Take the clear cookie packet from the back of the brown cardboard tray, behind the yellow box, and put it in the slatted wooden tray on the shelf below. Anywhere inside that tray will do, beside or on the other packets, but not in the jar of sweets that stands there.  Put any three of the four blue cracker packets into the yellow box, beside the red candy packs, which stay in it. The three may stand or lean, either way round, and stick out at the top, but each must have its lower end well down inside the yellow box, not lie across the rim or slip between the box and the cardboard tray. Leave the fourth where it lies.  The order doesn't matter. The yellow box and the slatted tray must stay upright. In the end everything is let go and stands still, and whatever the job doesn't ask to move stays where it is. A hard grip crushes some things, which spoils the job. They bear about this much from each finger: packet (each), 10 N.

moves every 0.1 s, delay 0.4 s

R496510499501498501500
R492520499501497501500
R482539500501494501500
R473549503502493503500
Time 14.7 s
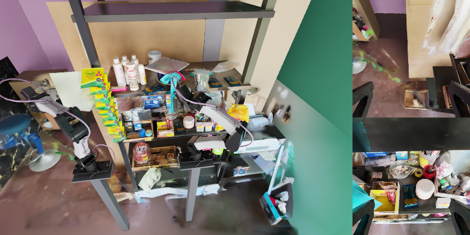C540 R511648458492555583600501509090 L326646455495555583599493511090

R462557514499495502500
R455558525497497502500
R449552538494499502500
R447550545492498503500
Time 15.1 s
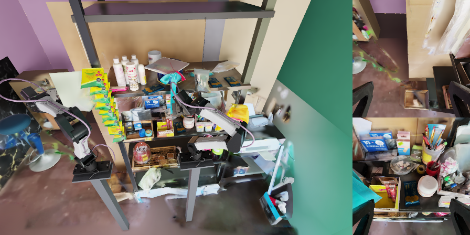C540 R508657458490556582599498513090 L326646455495555583599493511090

R451538544493497505500
R455529541495495508500
R463516532497495509500
R470506527498495509500
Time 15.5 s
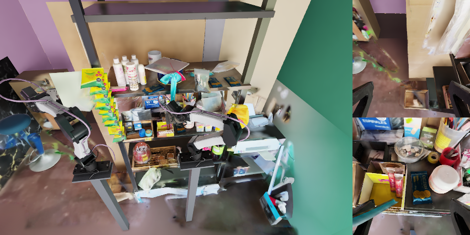C540 R497680464493565576598493516090 L326646455495555583599493511090

R477495518501496507500
R483489513503497506500
R489489508503498504500
R492491506502499503500
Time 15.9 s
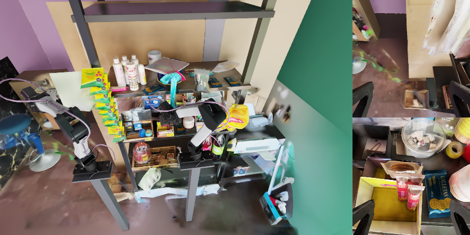C540 R487696475492574566598495518090 L326646455495555583599493511090

R494492505502499502500
R494492505
R496494504
R497497503
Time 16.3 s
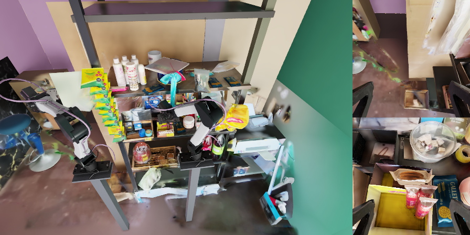C540 R484695477488573567598498520090 L326646455495555583599493511090

hold
hold
hold
hold
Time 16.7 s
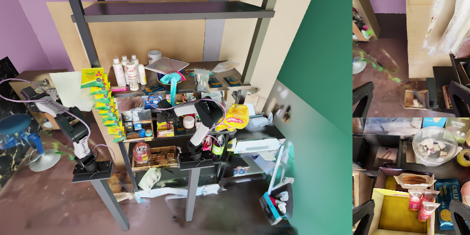C540 R483693478486572568598499520090 L326646455495555583599493511090

hold
R500504507497498500500
R500509513494497499500
R500515522490494498500
R497520524488492497500
R495522521488490497500
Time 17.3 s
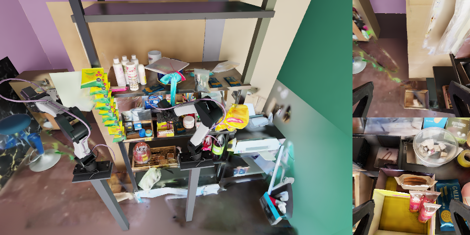C540 R482694478486572568598500521090 L326646455495555583599493511090

R494523515488490497500
R494522507489491498500
R495521502490493498500
R497515497493495499500
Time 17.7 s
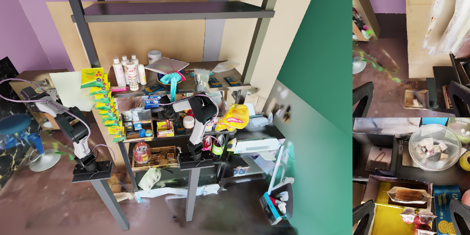C540 R484698486487579560598499522090 L326646455495555583599493511090

R499510494495497499500
R501506494497498499475
R501505494497499499475
R502505495497499499486
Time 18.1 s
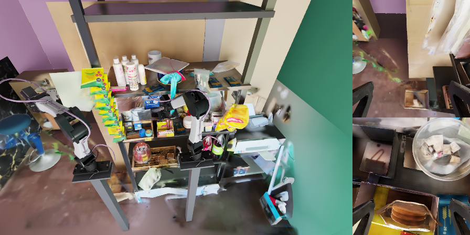C540 R482704491485584552596500529090 L326646455495555583599493511090

R502505495497500499500
R502504495
R502504496
R503504496
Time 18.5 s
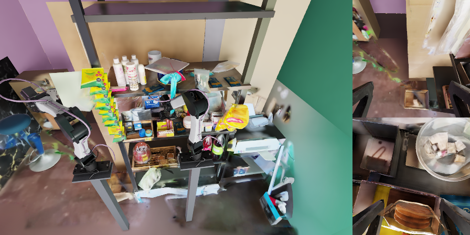C540 R481705491484585551595500530066 L326646455495555583599493511090

R502504496
R502498498500500499500
R501491500502500500500
R500484503508500502500
R499477506513500504500
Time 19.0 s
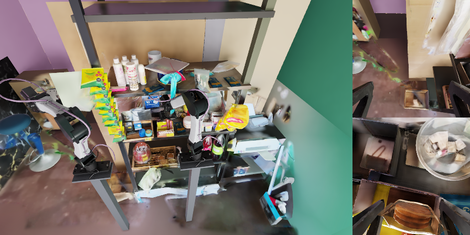C540 R481705490484585550595500530066 L326646455495555583599493511090

R499470508519500506500
R499466511524500507500
R498461512528501509500
R496458512530501509500
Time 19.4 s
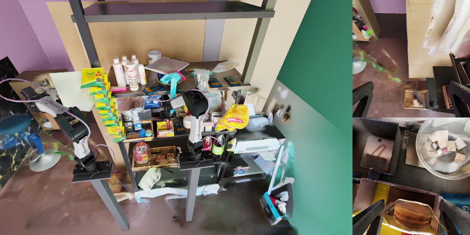C540 R482704490484585550595500531066 L326646455495555583599493511090

R495454512532501510500
R495451512533501511500
R495452511532501511500
R495452510530502510500
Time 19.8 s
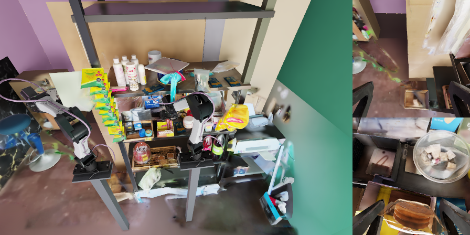C540 R483698490479574564595501531066 L326646455495555583599493511090

R495456510527502509500
R497459508523502509500
R498466506518502507500
R499472504514501506500
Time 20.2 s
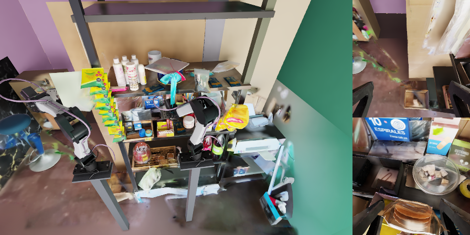C540 R482692492474558577595500532066 L326646455495555583599493511090

R499476503511501505500
R499480502509501504500
R500482501508501504500
R500483501508501504500
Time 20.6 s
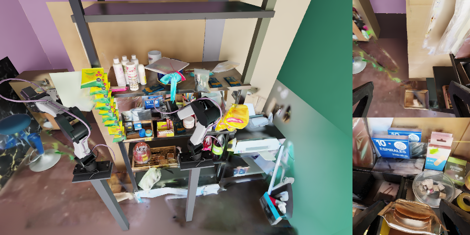C540 R481685494472544585595499531066 L326646455495555583599493511090

R499484501507501504500
R499489501505501503500
R499493501503501502500
R500498501
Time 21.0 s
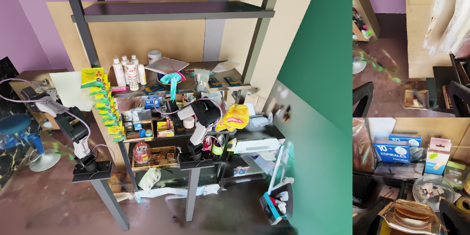C540 R481683494472541587595500531066 L326646455495555583599493511090

hold
hold
R500503499
R500503499
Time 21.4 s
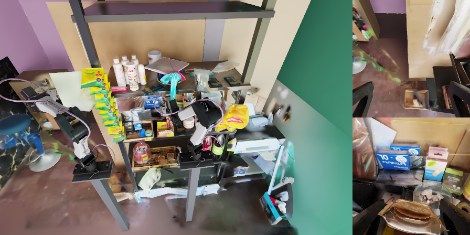C540 R481680495472536589595501530066 L326646455495555583599493511090

R500502499
hold
hold
R499498490
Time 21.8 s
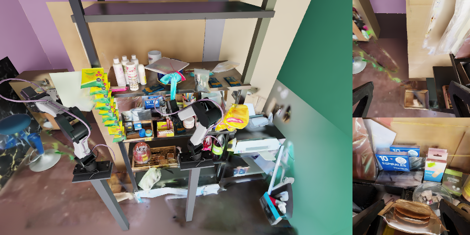C540 R481680495472535589595501530066 L326646455495555583599493511090

R497495480499499499500
R492491462499497501500
R489490450499496503500
R480501437496494507500
R474512431493492510500
R473530429489492509500
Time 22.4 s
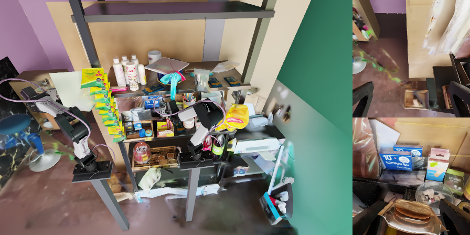C540 R479678491469535589595501533066 L326646455495555583599493511090

R476541432487493508500
R482555444486498503500
R486564456486502499500
R492569476490508494500
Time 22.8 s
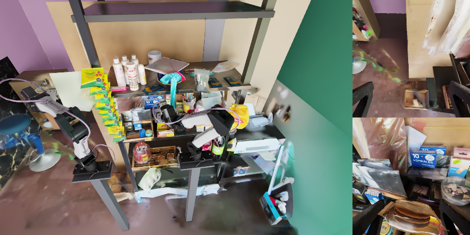C540 R468675468453531582588510547066 L326646455495555583599493511090

R496571489494512492500
R499566502498514492500
R498561508501514494500
R494557513503514496500
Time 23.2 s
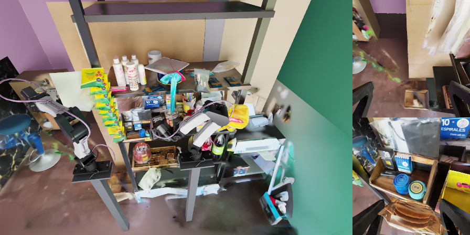C540 R459694447445543571583514554066 L326646455495555583599493511090

R490556515504513498500
R492560517506513499500
R497564520506513499500
R501570523507512501500
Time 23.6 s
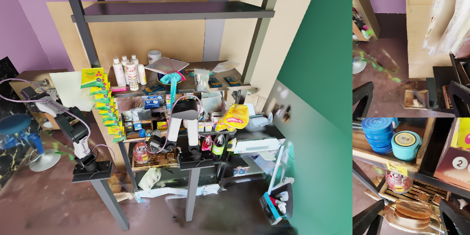C540 R462721445463556574589498546066 L326646455495555583599493511090

R504574528506513502500
R507576533505513504500
R507576535504512506500
R508570536503511508500
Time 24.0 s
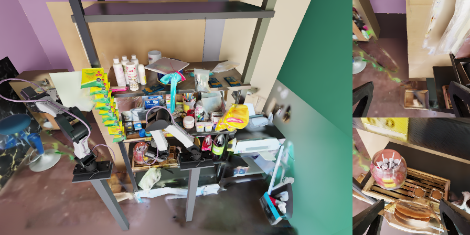C540 R460747448475556579592489537066 L326646455495555583599493511090

R510566535502509507500
R509554530501506506500
R508548525500503505500
R506541520
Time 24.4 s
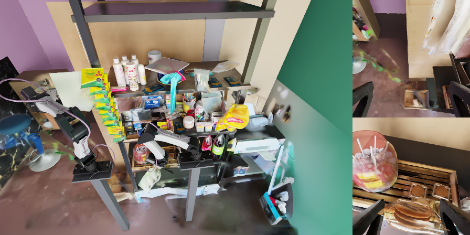C540 R461771457482554582596492526066 L326646455495555583599493511090

R504538518
R505533515498498497500
R505529512498498497500
R508522506498498496500
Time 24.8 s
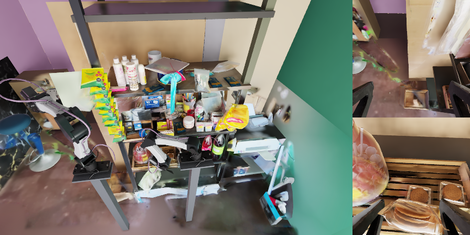C540 R463790467484550585598501518066 L326646455495555583599493511090

R510516501498499495500
R511512498498499495500
R511512497497499495500
R511512497497499496500
